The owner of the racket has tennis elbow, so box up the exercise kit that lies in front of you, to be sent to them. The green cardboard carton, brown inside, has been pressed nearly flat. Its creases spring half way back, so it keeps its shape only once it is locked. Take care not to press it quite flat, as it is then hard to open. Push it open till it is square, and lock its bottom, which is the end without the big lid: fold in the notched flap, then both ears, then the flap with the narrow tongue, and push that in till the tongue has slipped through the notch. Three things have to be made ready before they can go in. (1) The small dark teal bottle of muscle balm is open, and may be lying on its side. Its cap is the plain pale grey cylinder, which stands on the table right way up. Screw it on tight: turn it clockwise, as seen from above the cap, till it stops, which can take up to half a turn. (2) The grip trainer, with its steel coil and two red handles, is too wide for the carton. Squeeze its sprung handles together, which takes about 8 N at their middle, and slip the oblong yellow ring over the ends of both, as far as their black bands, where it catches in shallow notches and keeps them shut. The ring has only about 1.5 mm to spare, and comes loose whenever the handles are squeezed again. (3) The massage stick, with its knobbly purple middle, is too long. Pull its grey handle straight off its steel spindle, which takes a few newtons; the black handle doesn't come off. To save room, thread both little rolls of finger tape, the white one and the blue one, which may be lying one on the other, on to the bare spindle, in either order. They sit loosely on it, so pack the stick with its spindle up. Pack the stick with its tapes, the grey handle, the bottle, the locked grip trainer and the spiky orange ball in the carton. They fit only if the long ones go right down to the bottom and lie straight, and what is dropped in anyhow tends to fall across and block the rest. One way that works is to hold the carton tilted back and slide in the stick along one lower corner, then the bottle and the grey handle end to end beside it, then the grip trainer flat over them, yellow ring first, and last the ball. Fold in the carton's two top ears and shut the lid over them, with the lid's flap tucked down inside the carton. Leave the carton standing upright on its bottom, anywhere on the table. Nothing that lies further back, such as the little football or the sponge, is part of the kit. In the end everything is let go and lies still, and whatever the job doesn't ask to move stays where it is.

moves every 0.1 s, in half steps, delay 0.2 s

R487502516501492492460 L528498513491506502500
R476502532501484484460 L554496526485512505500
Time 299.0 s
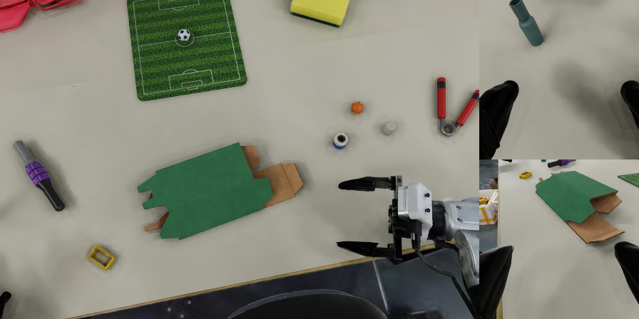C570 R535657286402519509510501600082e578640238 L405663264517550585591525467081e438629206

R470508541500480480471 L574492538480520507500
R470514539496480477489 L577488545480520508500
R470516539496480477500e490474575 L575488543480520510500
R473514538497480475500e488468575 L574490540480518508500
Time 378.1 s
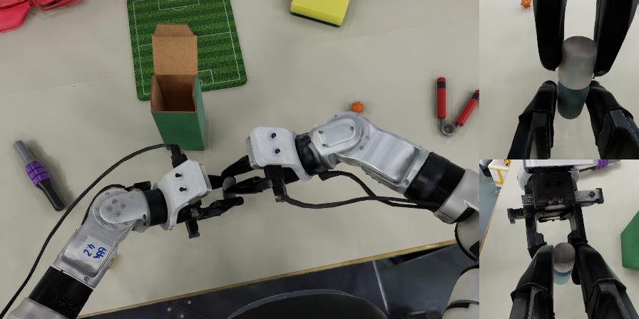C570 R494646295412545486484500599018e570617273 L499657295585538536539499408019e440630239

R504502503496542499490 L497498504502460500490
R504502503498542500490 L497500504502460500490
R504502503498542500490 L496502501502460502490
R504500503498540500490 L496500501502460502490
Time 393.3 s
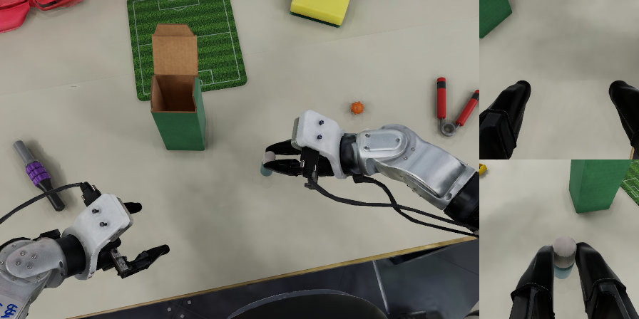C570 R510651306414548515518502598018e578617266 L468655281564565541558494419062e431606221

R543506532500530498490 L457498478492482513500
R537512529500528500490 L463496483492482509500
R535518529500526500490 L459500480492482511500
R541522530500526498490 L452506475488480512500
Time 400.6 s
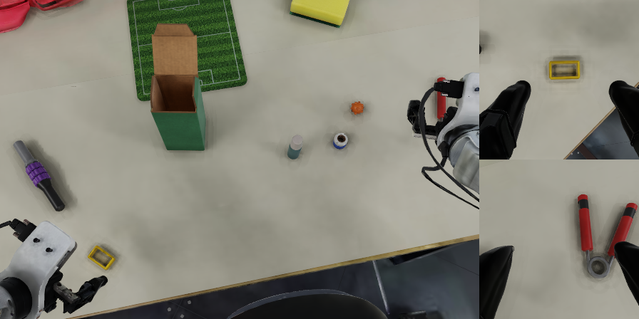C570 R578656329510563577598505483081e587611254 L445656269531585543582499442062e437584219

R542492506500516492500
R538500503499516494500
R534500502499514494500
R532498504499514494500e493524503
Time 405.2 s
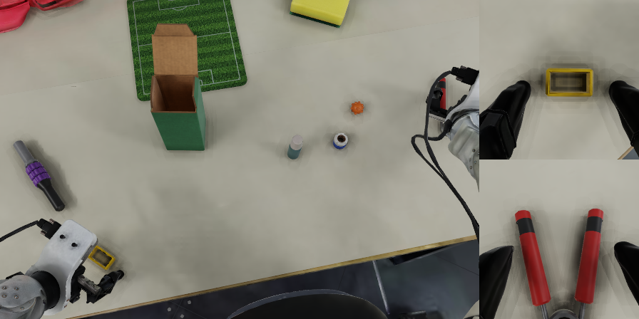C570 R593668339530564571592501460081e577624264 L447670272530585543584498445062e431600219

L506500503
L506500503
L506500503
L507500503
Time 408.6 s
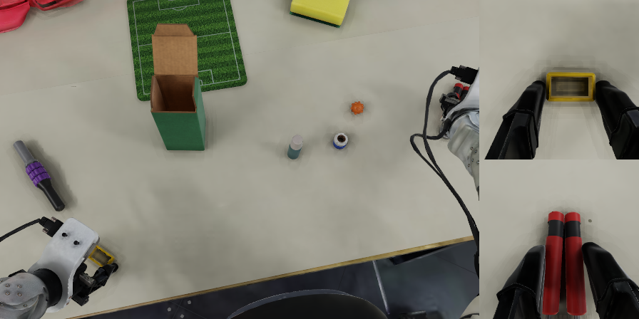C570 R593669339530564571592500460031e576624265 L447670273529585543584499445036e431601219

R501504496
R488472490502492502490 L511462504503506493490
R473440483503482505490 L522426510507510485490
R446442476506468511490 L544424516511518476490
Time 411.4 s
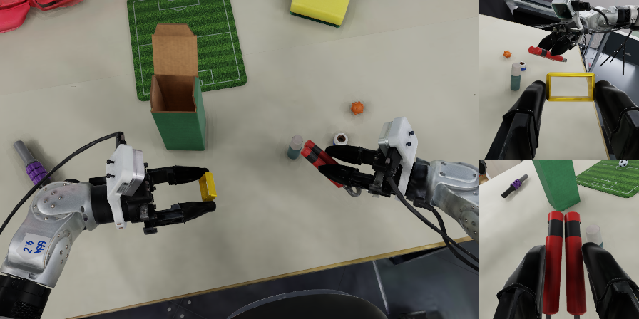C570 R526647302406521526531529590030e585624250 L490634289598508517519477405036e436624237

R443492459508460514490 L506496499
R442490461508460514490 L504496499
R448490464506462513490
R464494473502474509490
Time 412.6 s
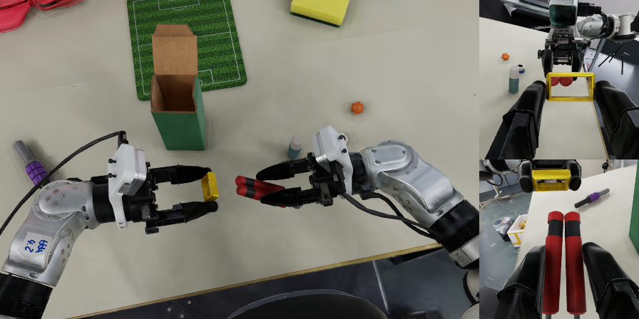C570 R505642291402508484486522596030e575631261 L491634289598507516517478404036e436624237

R483488493501494504490
R489492494
R495494495
R496494497
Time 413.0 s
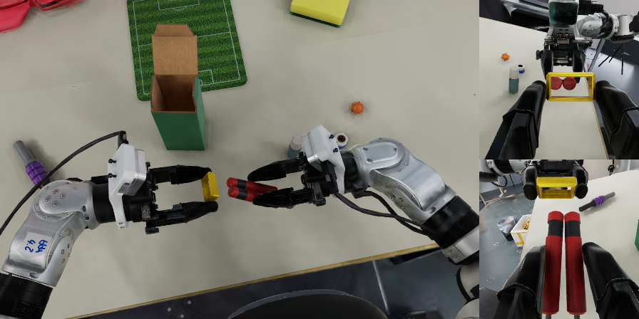C570 R503641291402507481483521596030e574631262 L491633289598507516517478404036e436624237

R496492497
R496492497
R496492497
R496492497
R498492498
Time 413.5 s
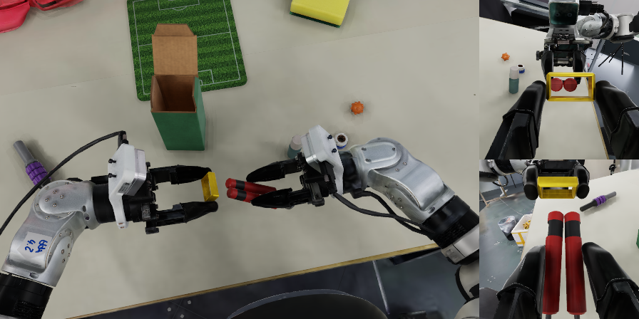C570 R503641290402507481483521596030e574631262 L491634289598507516518478404036e436624237

R498494498
R498494500
R500494500
R500496500
R500496500
R500496500
R500496500
R500496500
R500496500
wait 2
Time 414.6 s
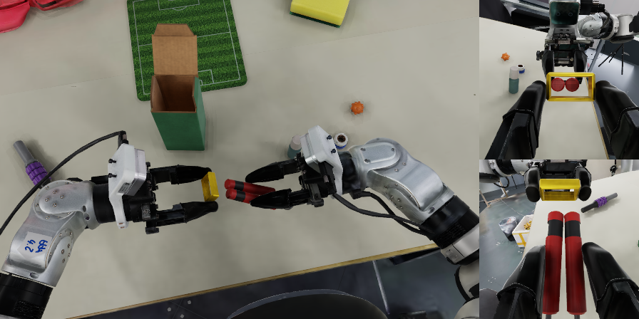C570 R502641290402506481483521596030e574631262 L491633289598507516517478404036e436624237

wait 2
R494496499502498502490
R488492498
R486492499504496503490
R486492499506496501490
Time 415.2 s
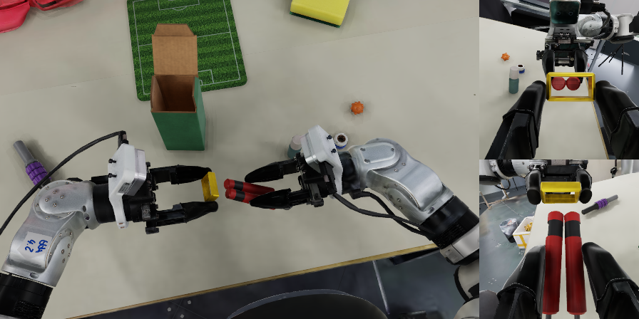C570 R502640290402505480482521596030e573631262 L491633289598507516517478404036e436624237

R486496497506496501490
R486498497506496499490
R490500500
R496502501
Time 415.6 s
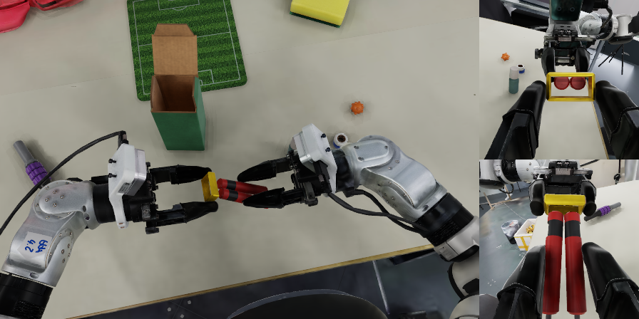C570 R499638289403503478479518596030e572632263 L491633289598507516517478404036e436624237

R500504502
hold
hold
hold
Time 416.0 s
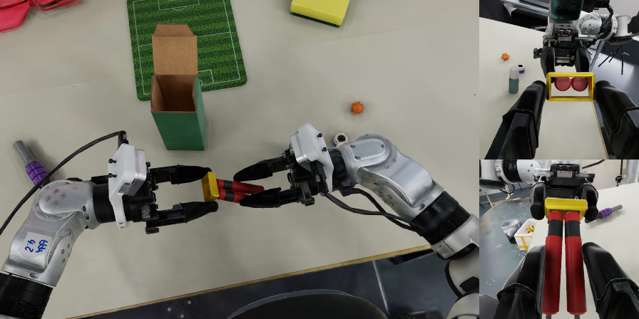C570 R499638289403503477478517596030e571632264 L491633289598507516517478404036e436624237

hold
R500504500
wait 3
R500502502
R497504504
R493498503
R487492502
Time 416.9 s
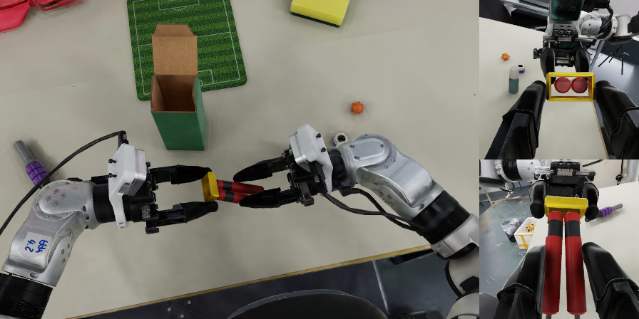C570 R498638290403504477478517596030e571632264 L491633289598507516517478404036e436624237

R484488499
R480486496
R480484496
R482486497
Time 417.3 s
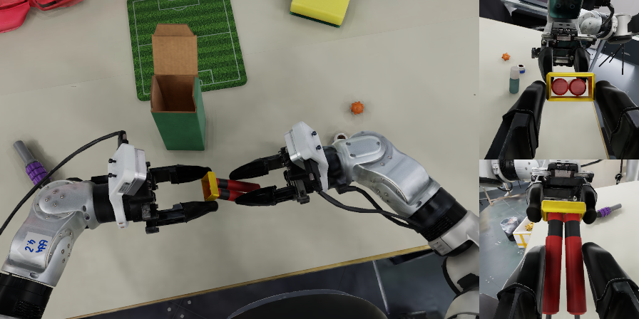C570 R497637290403505477478517596030e571631265 L491634289598507517518478404036e436624237

R488490498
R493494497
R496496497
R496496497
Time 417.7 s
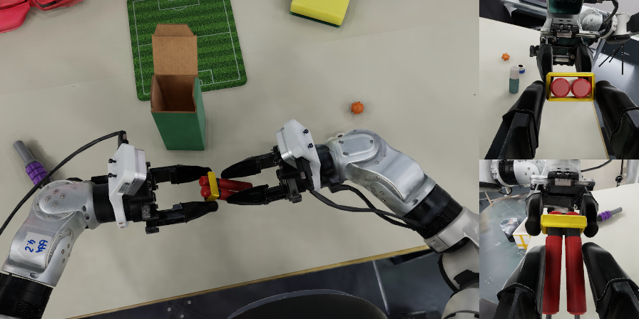C570 R494636290403505477478517596030e570631266 L491633289598507517518478404036e436624237

R498496498
R498496500
R498496500
hold
R498496500
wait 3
R496496499
R494496499
R496498499
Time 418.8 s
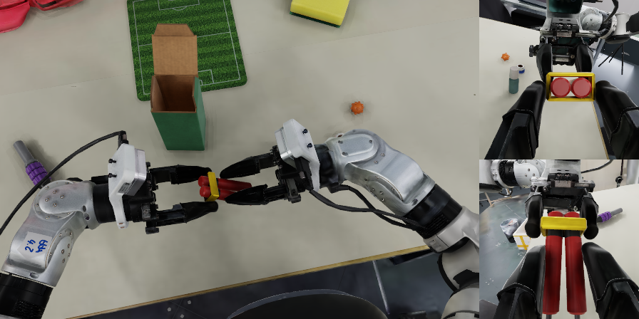C570 R494635290403504477478517596030e569631266 L491633289598507516517478404036e436624237

R496498497
hold
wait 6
R500500500500498500514
hold
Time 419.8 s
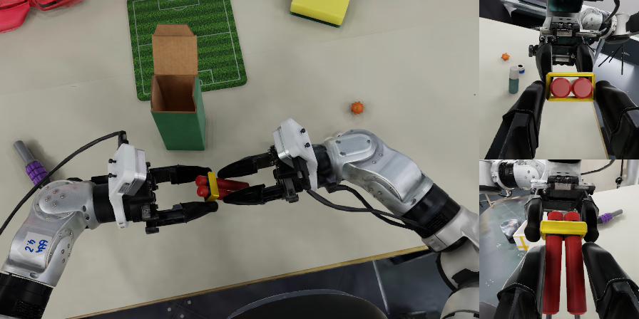C570 R493635290403504477478517596030e569631266 L491633289598507516517478404036e436624237

R502500500500500500496
R502502502500500500490
R502502502500500500495
hold
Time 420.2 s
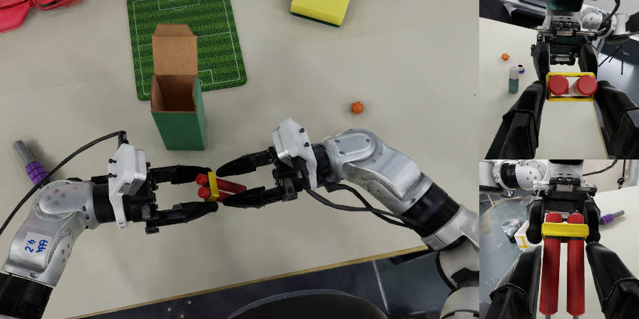C570 R493635289403504477478517596033e569631267 L491633289598507516517478404036e436624237

hold
hold
hold
hold
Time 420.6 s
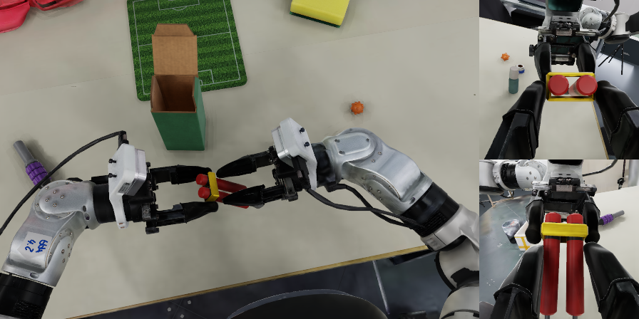C570 R493635290403504476477517596033e569631267 L491633289598507516517478404036e436624237

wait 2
L500502502500500500520
L500500502500500500520
L498502502500500500515
L498502500
hold
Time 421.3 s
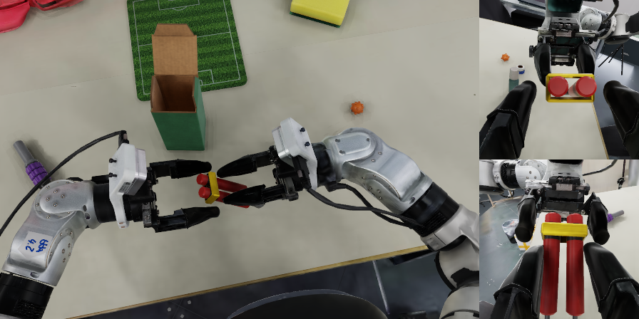C570 R493635290403504476477517596033e569631267 L491633289598507516517478404054e436624237

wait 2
L476484500
L454464497
L443454501
R524508515497516495500 L448476505495482503500
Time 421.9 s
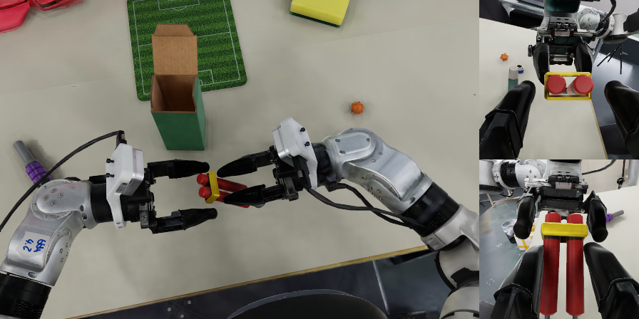C570 R493635290403504476477517596033e569631266 L489632289599507515517478404054e436623237

R545516529494530489500 L452504505493466507500
R560514538492538488500 L457518504490458508500
R558508539494538489500 L460512505494458509500
R559510542492540488500 L460510509494456509500
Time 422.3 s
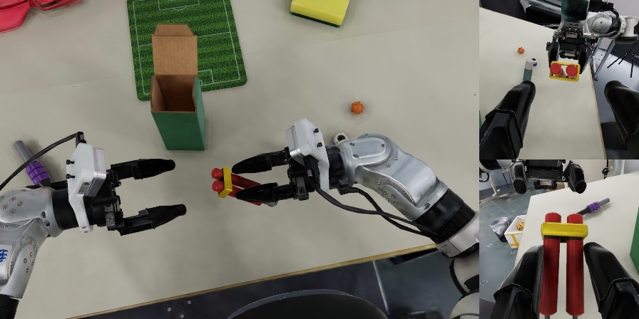C570 R499638293401510488490520597033e573630263 L480631289595511528530474408054e433618232

R559510542492540488500 L458512508494456509500
R561510542494542489500 L460512509494456509500
R561510542494542489500 L458512508494456509500
R563510544494540489500 L458512508494456509500
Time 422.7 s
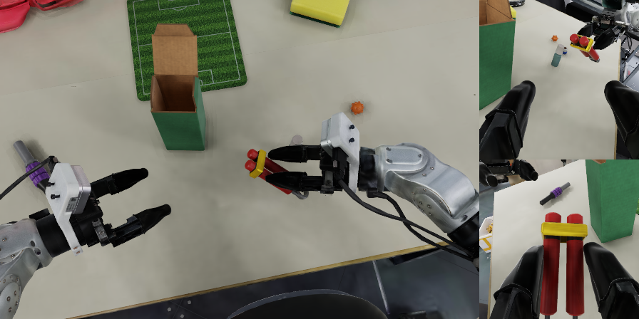C570 R510642300403519512517525595033e580626257 L472636289584520551555471422054e431612223

R563510544494540489500 L457512510496454509500
R565512545494542487500 L457512510494454509500
R567514545494542487500 L456512508494454511500e505466487
R567512545494542487500 L456514508494456511500e505470493
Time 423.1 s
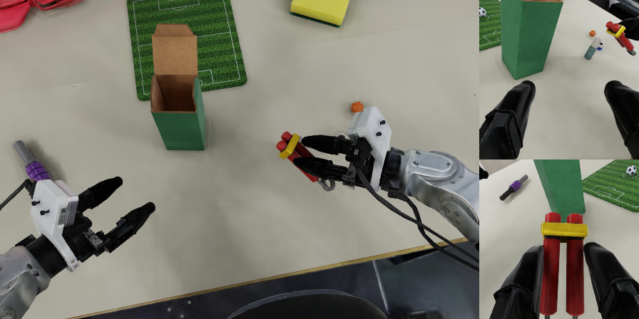C570 R521645307411529534542526587033e585623253 L465640290565529570576471442054e431605218

R569514545494542487500 L455512510496456511500
R573516546492544486500 L457506514498458512500
R573516546492544486500 L454518508494456511500
R573518544493544484500 L454520506492454511500
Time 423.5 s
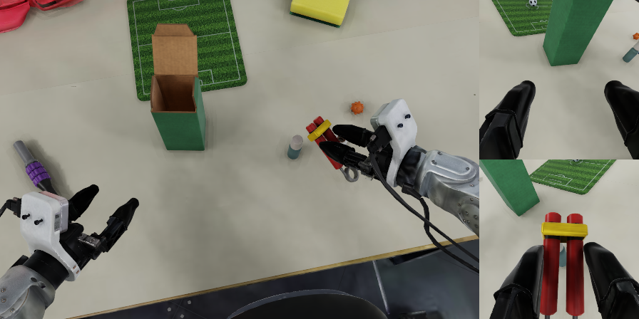C570 R534649315427539556567524571033e587620250 L456644291538538585592475470054e431600216

R575520545493544484500 L453524501490454512500
R575520543493544484500 L454530497488454510500
R577518545493544484500 L452534495486456512500
R575518545493544484500 L454536495486456512500
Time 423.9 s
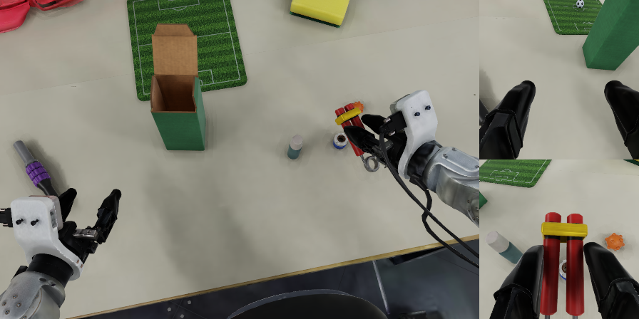C570 R546653322448549570584519550033e587619250 L448646293511542590598480498054e431601216

R575522543491544484500 L455538492483458513500
R577526537491544484500 L455540492483458513500
R579526537491544484500e484520521 L453538489483456515500
R579526537491544484500 L451536491483456515500
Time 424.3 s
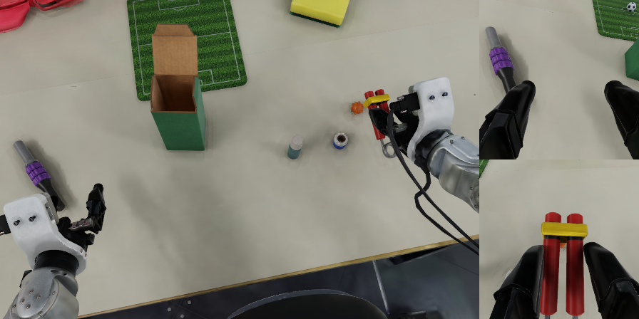C570 R557656330471555578596512526033e585621253 L441651294484548586595485526054e431609215

R575522536491540482500 L451536489483458515500
R560512526495530485500 L463528489488472512500
R548520515494522489500 L467524490490476510500
R541524512496520491500 L467518492492476511500
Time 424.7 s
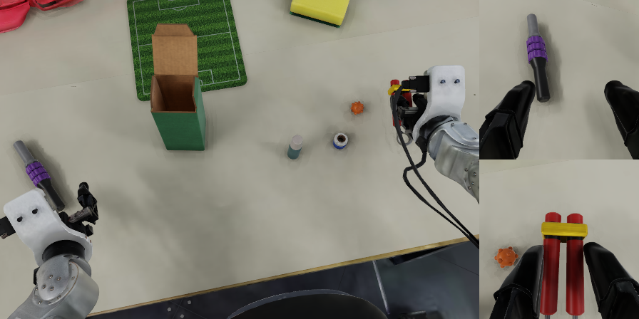C570 R567659336494560580600506503033e582624257 L435656294463553576587492548054e431617218

R536522515498518491500 L472516497492478511500
R532518514498516491500 L474514495492482511500
R526510511500512492500 L481510494494488509500
R519510506499506494500 L487506493497494506500e504516499
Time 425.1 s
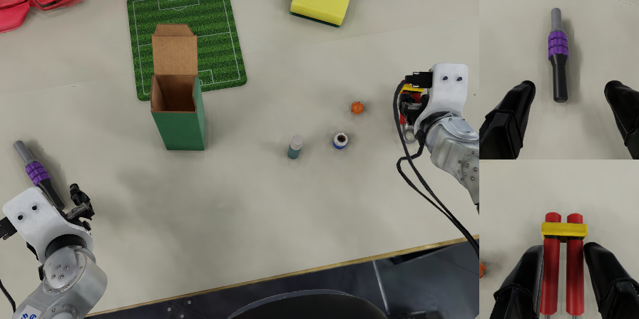C570 R572663338503563578600503494033e580625260 L430658294451554569581497559054e432621220

R512512502 L493502497e505512497
R507514503 L492498499
R506514503 L492496500501498506500
R507512503 L494498499
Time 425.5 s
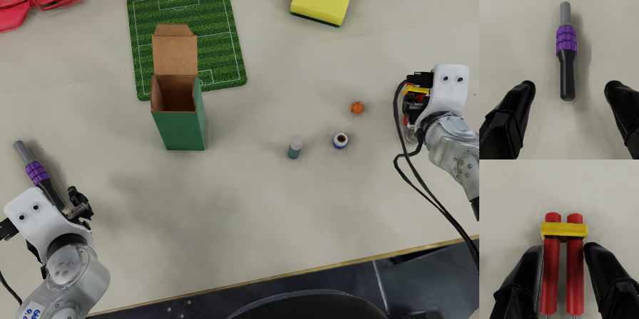C570 R573666338506563577600500491033e578626261 L430659293449555567579499561054e433623221

R506508503 L494498499
R506506501 L494498499
R506502499 L496498499
R504502499 L496498499
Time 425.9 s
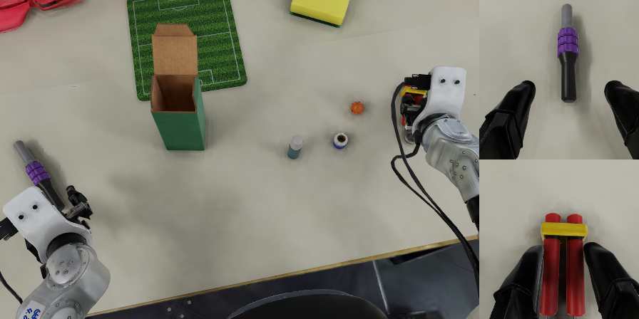C570 R574667339507562578600501491033e578627261 L429659293449555566579499562054e433624221

R504504499 L496498499
R504504499 L496498499
R504502499 L496498499
R504504499
R504504499
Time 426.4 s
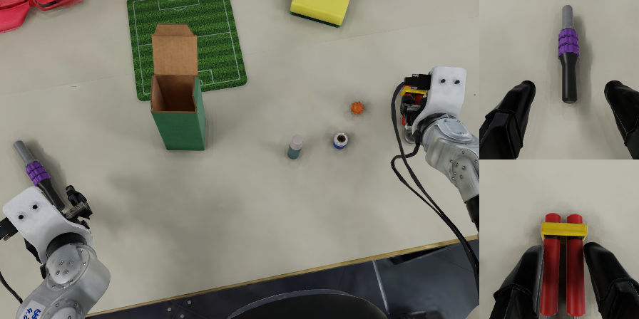C570 R574667339507562578600501491033e578627261 L429659293448554566579499562054e433624221

R504502499
R504502499
R504504499
R504502499
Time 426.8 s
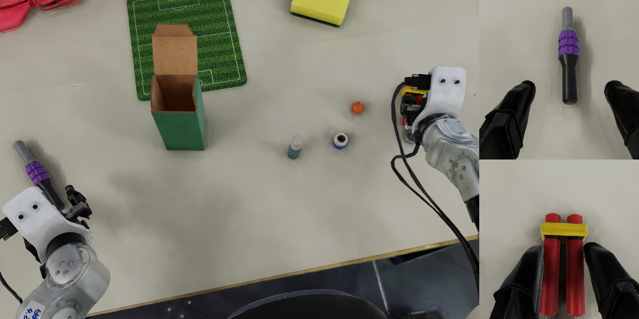C570 R574667339507562578600501491033e578627261 L429659293448554567579500562054e433624221

R504502499
R504504499
R504502499
R504502499
R504504499
R504502499
R504502499
R504502499
R504504499
R504504499
R504502499
R504502499
R504504499
R504502499500502498515 L488520518
R504502499500502498515 L480538533
R502502498500500500509 L479544539
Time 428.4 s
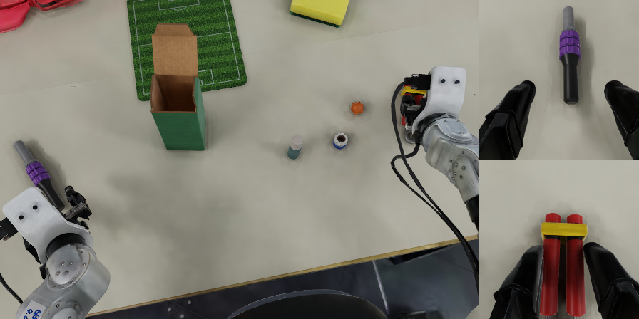C570 R574667339507562578600500491039e578627261 L428660294447553566578500562054e434625222

R502484500 L483538523
R502472500 L489526514
R502466498 L494516509
R500466502 L496512509
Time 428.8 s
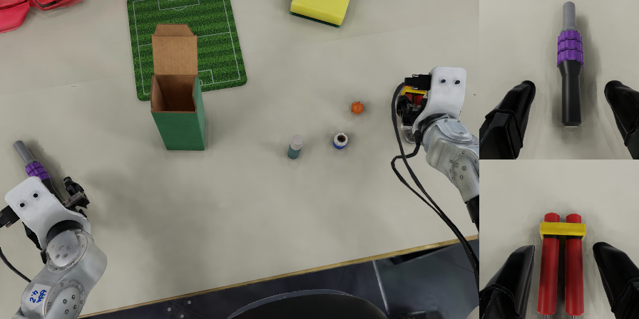C570 R574666339507563577600500491048e578626261 L425666299447554566578500563054e435628225

R500470502 L498508510
R502474502 L500508508
R502476502 L500506508
R502476502 L502506509
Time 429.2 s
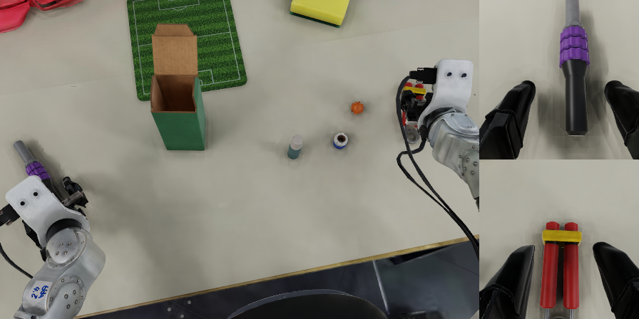C570 R574662339507563577600500492048e579624261 L424668300447554565578501563054e436629226

R502476502 L502506509
R502480502 L503504507
R504486503 L503502507
R504490503 L505498507
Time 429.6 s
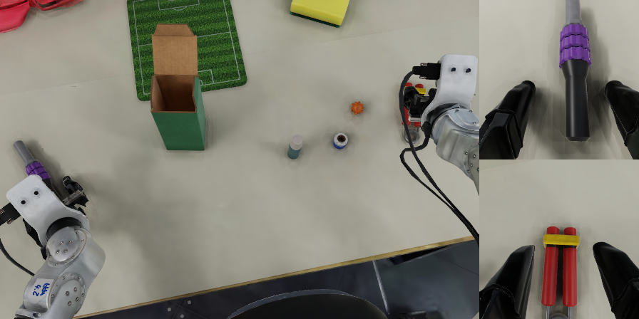C570 R574659339507563577600500492048e580623261 L423669300447554565578501563054e436630226

R504492503 L505498505
R504492503 L505498505
R504492503 L505498505
R504492503 L505498505
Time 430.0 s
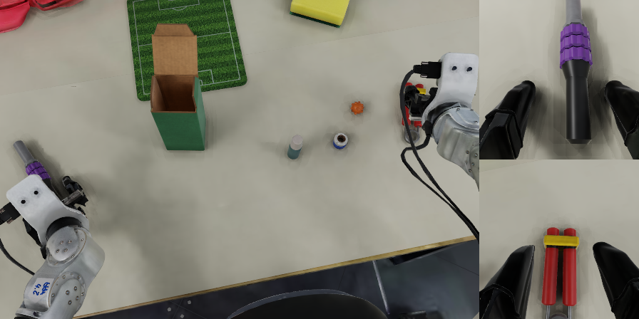C570 R574659339507563577600500492048e580622261 L423669300447554565578501563054e437630227

R504492503 L505498505
R502494502 L505498505
R502496502 L504500503
hold
hold
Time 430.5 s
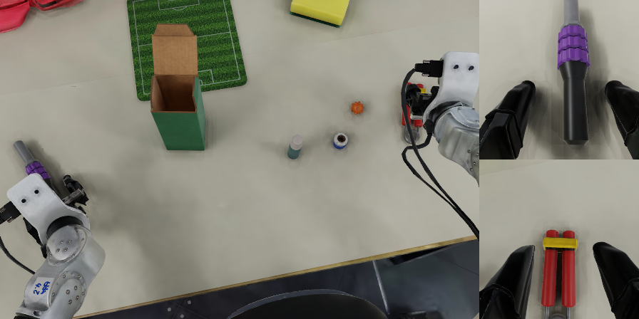C570 R574658339507563578600500491048e580622261 L423669301447554566578501562054e437630227

hold
hold
R483494485500484498500 L502500500500500500460
R462486473498468498500 L500500500500500500460
R444482463498454500500 L500500500500500500460
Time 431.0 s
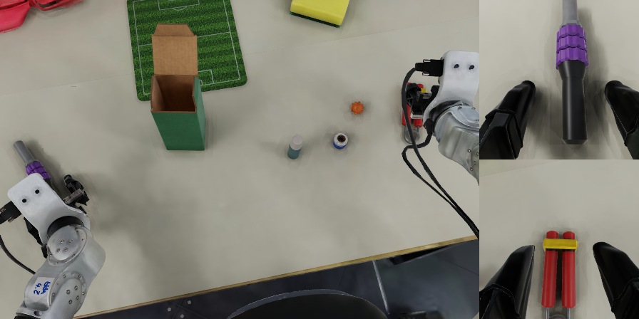C570 R574657338506562578600499493048e581621260 L424669301447554566579501562040e437630227

R436484462498452502500 L500498500500500500479
R438484460498452502500 L500498500500500500485
R438484460498452502500 L500498500500500500485
R442484461500452500500 L511470496500510500485
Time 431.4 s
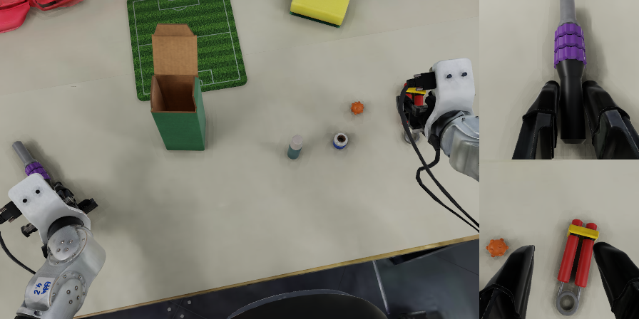C570 R567654333488563577599498517048e584618257 L424669301448554566579501562016e436630227

R446486461500454500500 L520444492500518500490
R462488475500468500500 L522446492500518498490
R462486475500468500500 L536464491503526496490
R457486470498462500500 L545478486503534496490
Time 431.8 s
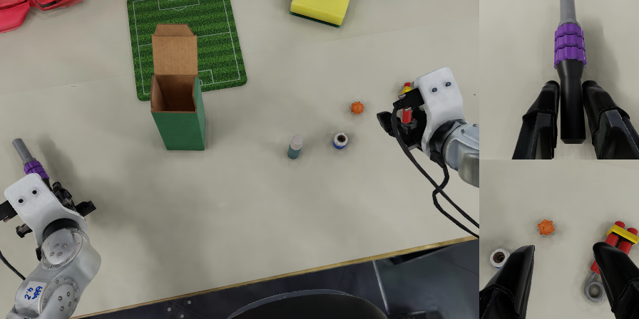C570 R556651325466564569589499545048e587613254 L426663300452554570583502556016e434626224

R450484462498454498500 L552480481502542498490
R449488458498454498500 L556478484505544497490
R449488458498454500500 L556478484506546499490
R449486458498452500500 L556476484506546499490
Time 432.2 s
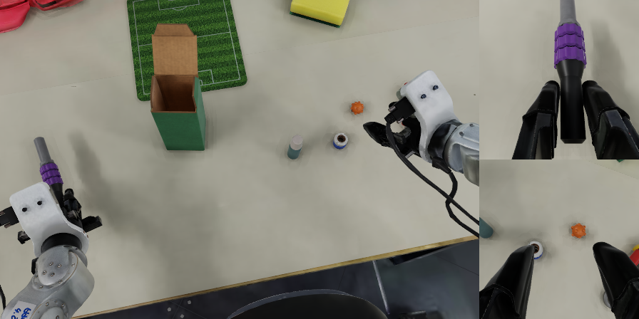C570 R548648320450564558575499566048e587610254 L434662295470555578593500536016e432619219

R451486458498452498500 L556476486508546500490
R451488458498452498500 L556478486506546499490
R451490456498454498500 L555478488506546499490
R453492457496454497500 L553478488506546499490
